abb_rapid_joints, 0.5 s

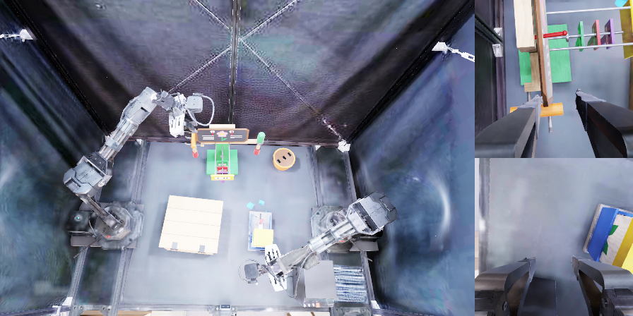R joints 29 1 21 -1 65 19, -170 -167 118, 0 3 -100, 98 18 1, 42. L joints 54 6 -25 -24 88 47, 298 136 358, 2 -53 -85, -100 -3 0, 25. Camera -228 18 1229, 42 -4 -91, 1 -100 5
T_ROB_R: MoveAbsJ [28.9,1.1,21.3,-0.8,65.5,19.4], vmax, fine, tool0;
T_ROB_R: g_MoveTo 42.4;
T_ROB_L: MoveAbsJ [53.7,5.5,-24.7,-24.4,87.5,46.6], vmax, fine, tool0;
T_ROB_L: g_MoveTo 24.6;

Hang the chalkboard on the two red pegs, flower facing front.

T_ROB_R: g_MoveTo 43.4;
T_ROB_L: MoveAbsJ [54.7,0.6,-23.5,-24.8,90.4,45.8], vmax, fine, tool0;
T_ROB_L: g_MoveTo 30.3;
